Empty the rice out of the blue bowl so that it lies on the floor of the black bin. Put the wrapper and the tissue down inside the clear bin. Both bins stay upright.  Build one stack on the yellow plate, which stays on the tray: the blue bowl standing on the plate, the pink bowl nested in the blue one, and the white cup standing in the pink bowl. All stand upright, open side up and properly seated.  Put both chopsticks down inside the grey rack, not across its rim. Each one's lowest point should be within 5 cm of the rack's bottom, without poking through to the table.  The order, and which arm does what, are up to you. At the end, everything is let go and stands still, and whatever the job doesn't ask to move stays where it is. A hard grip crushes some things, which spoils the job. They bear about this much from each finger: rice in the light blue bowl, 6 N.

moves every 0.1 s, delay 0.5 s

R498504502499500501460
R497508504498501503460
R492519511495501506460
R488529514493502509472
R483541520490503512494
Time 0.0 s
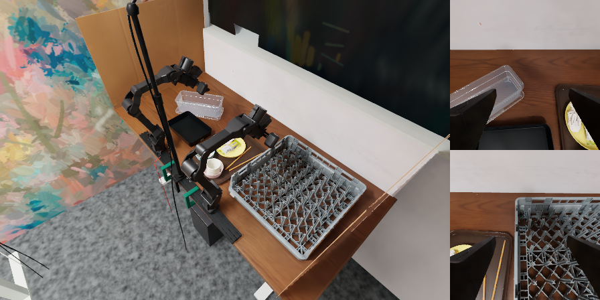C548 R552701455559566547563499423087 L473695548561564548563499422086

R480548524488504513500
R478553526486505514500
R478554526485505514500
R478552526484505514500
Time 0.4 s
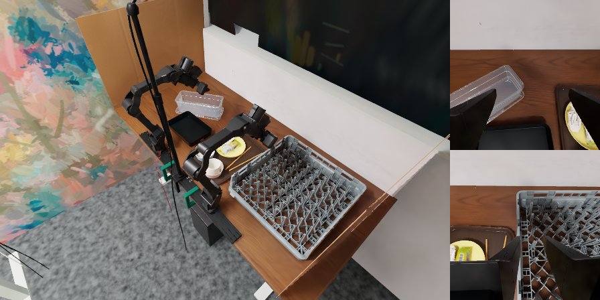C548 R549706457556571543562498422026 L473695548561564548563499422086

R477552526484505513500
R481542522487504510500
R485535518489503508500
R491522513493502505500
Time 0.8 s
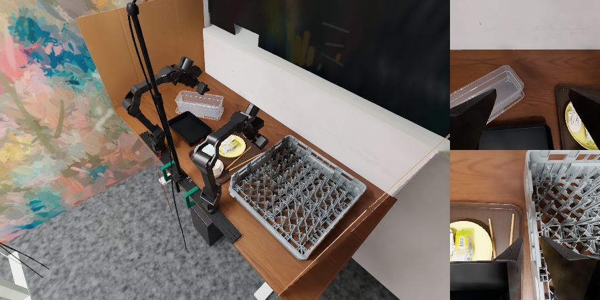C548 R540729468541588523558494419021 L473695548560564548563499422086

R494513509496502503500
R497505504
R499501502
hold
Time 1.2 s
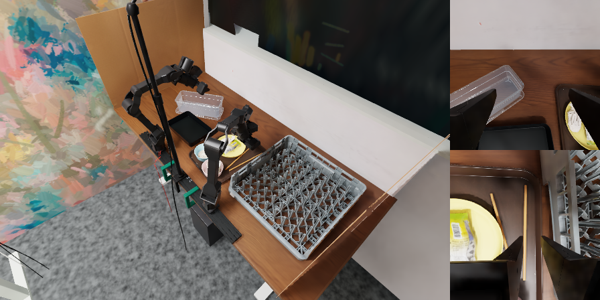C548 R532746476528596502555485418021 L473695548560564548563499422086

hold
R499504498497500500500
R499510495494501500500
R497523485486503501500
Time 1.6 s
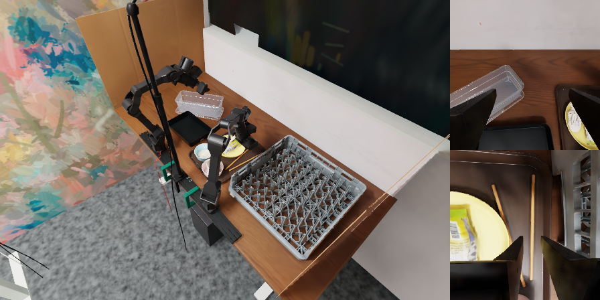C548 R530750477526597497554483417021 L473695548560564548563499422086

R497533479480504502500
R498541482484504501500
R499544488491503500500
R499535495496501500500
R500523499
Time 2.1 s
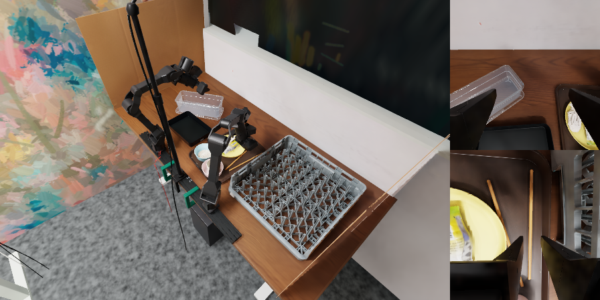C548 R530753476526596491553478418021 L473695548560564548563499422086

R500510501
R500503500
R501498502
hold
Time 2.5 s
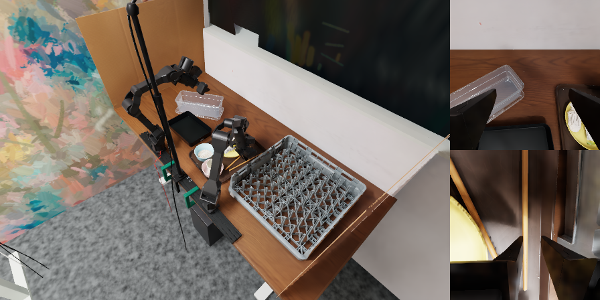C548 R529770469524593471550463421021 L473695548560564548563499422086

hold
hold
R500503501501500500479
R500504501501500500479
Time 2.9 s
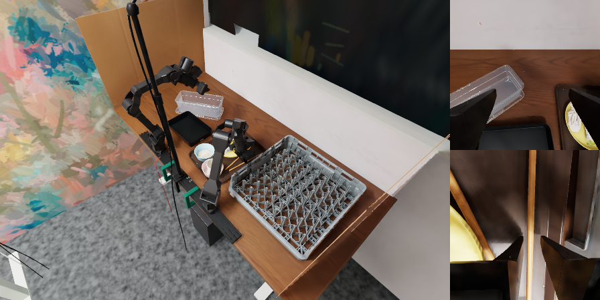C548 R529772469524593471550462422021 L473695548560564548563499422086

R499503500500500500493
hold
R500494500
R499488499
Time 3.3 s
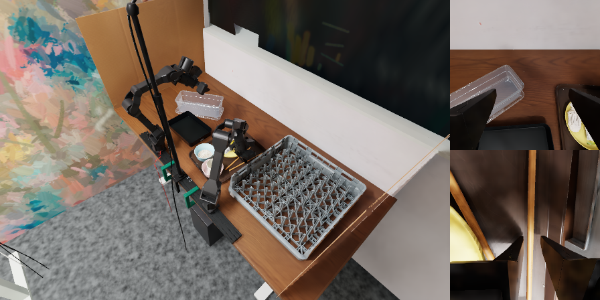C548 R529772469524593471550463422008 L473695548560564548563499422086

R500471500
R499457499
R500447500
R500444499501500500496
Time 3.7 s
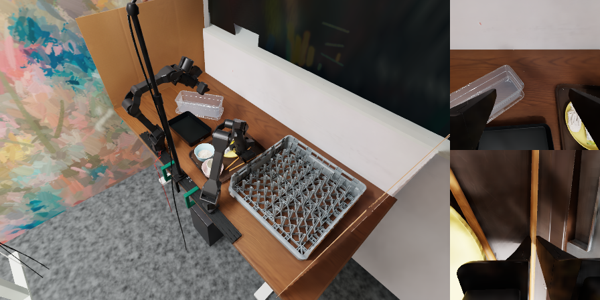C548 R529772469524593472550463421004 L473695548560564548563499422086

R505449493502502500496
R509457486502503500496
R519475474505499504496
R527488467508494508496
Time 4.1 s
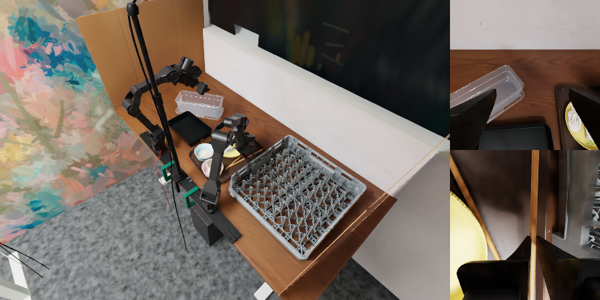C548 R529760469524593471550463421004 L473695548560564548563499422086

R537501457512492510496
R540506452514491511496
R536507457512492509496
R530505465511493506496
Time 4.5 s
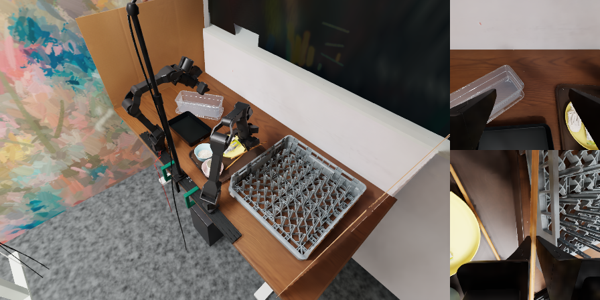C548 R533741464522594474548466419004 L473695548560564548563499422086

R520503477508496503496
R513502485505497502496
R504500495502498501496
hold
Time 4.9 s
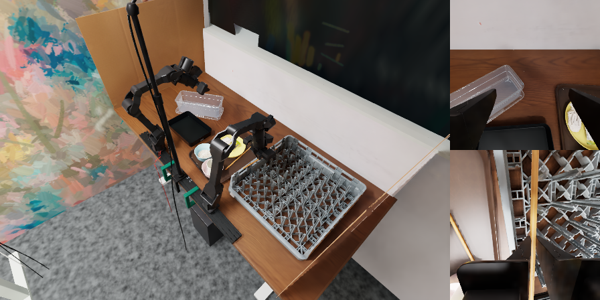C548 R548743446508599494561490421004 L473695548560564548563499422086

hold
hold
hold
hold
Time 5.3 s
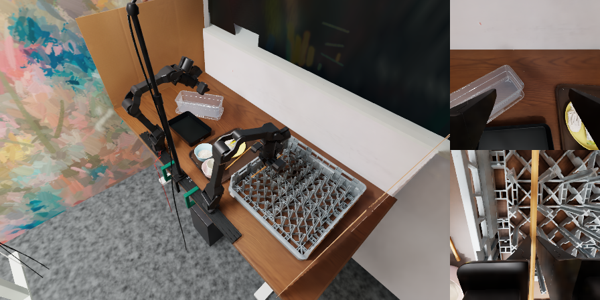C548 R554744439504600502564499423004 L473695548560564548563499422086

R500504500
R500509500499500501496
R499521500498500503496
R498531501497500505496
R499536500498500503496
R500536500
R500526500
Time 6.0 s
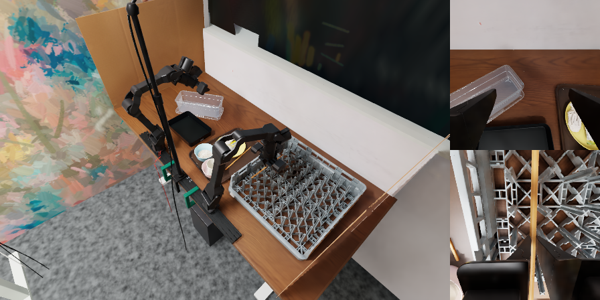C548 R553745439503600501564499423004 L473695548560564548563499422086

R500517500
R500507500
R499503499
hold
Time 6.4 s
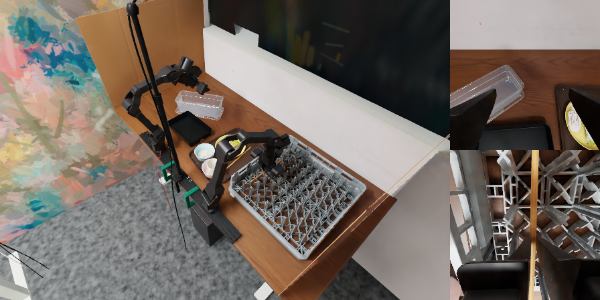C548 R553758439500600499564500423004 L473695548560564548563499422086

hold
R501500499499500500514
R500500500499500500509
R500495501500500500508
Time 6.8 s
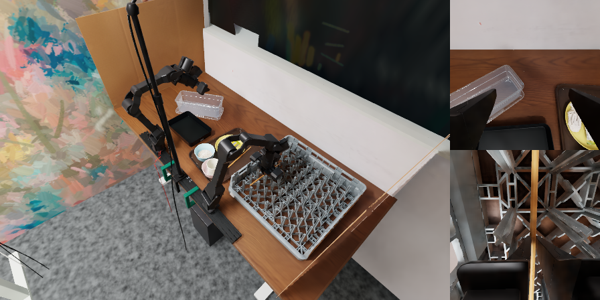C548 R553762439499600499564500423004 L473695548560564548563499422086

R499489500
R499474500
R500462500501500499500
R498457501503499494500
R495458502505499491500
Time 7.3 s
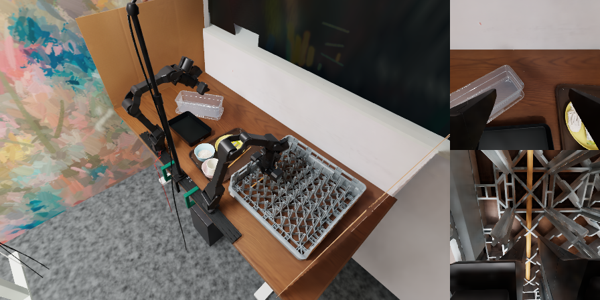C548 R553762439500600498564499423013 L473695548560564548563499422086

R486470509504498493500
R477481514503498496500
R462493522502497497500
R452499527502496497500
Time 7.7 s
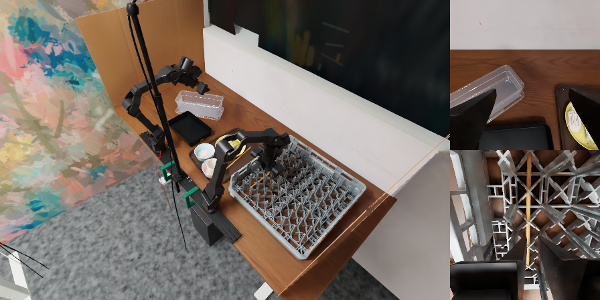C548 R553751439501600499564499423013 L473695548560564548563499422086

R446503532502494497500
R445504533503493497500
R449513535503493497500
R452522535503494497500
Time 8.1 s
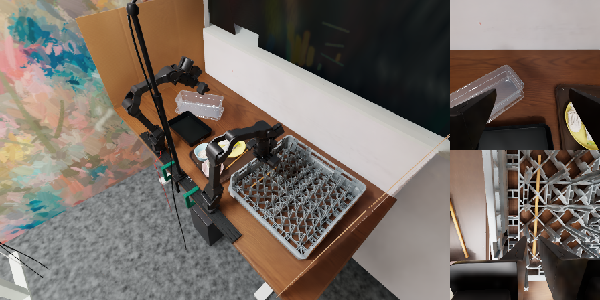C548 R544740445510599506567497425013 L473695548560564548563499422086

R464527530503497498500
R474527526
R486520517501501499500
R492514510
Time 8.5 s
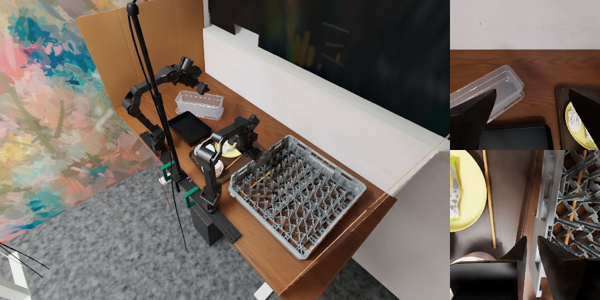C548 R522742458514599510573496432013 L473695548560564548563499422086

R498506504
R499502501
hold
hold
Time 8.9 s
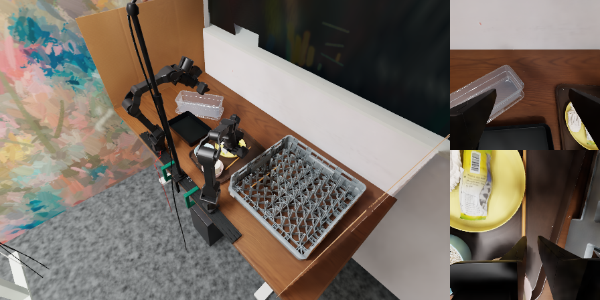C548 R511753468516598513575496434013 L473695548560564548563499422086

hold
R501504499498501500508
R501508500496501502508
R502519498490502505500
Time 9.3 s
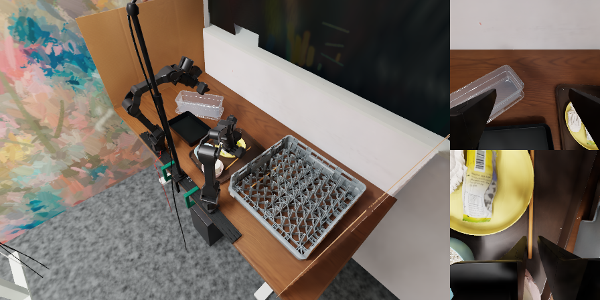C548 R510754469517598513575496434013 L473695548560564548563499422086

R503527497485502507500
R502535497489501505500
R502538499496501502500
R501530500
R500519500
R500508501
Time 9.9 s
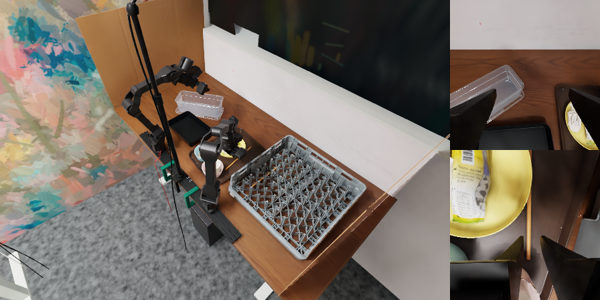C548 R511759468513599503574492433020 L473695548560564548563499422086

R500503499
hold
hold
hold
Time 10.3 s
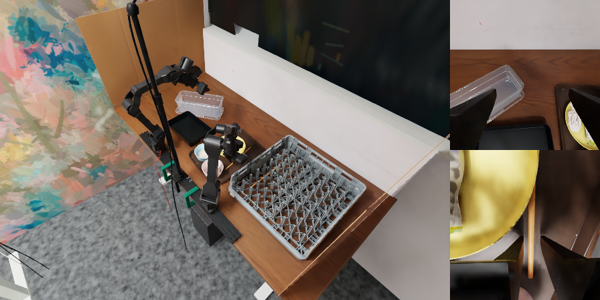C548 R511772467510599496573490432020 L473695548560564548563499422086

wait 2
R500501500500500500480
R500502500500500500480
R500502500500500500493
hold
R500499499500504500500
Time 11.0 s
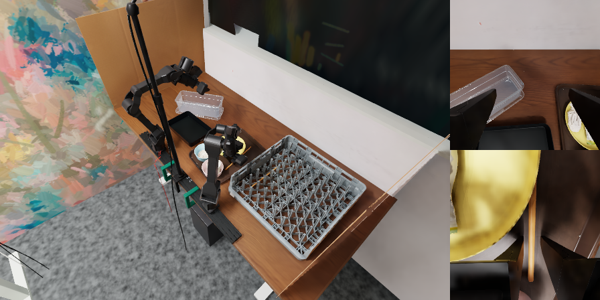C548 R511773467510599496573490432020 L473695548560564548563499422086

R501496499500509500500
R501484498500509500496
R500471499500507500496
R500453500500503500496
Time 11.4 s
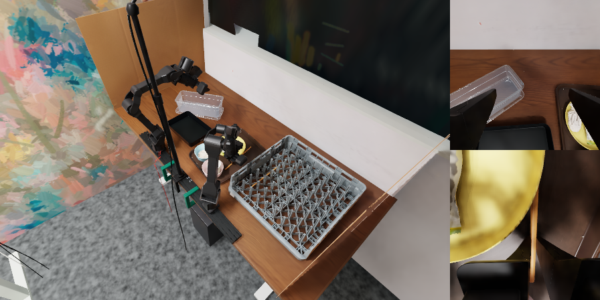C548 R511773468509600497573491432004 L473695548560564548563499422086

R500442499
R503441496500501499496
R505446492500503500496
R515461483
